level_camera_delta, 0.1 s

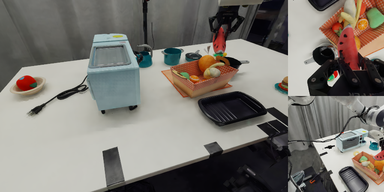R 348 205 676, 5 100 4, -97 3 22, 38. Camera 427, -2 62 78, 100 3 0

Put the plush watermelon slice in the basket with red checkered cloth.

R427499458479507508462
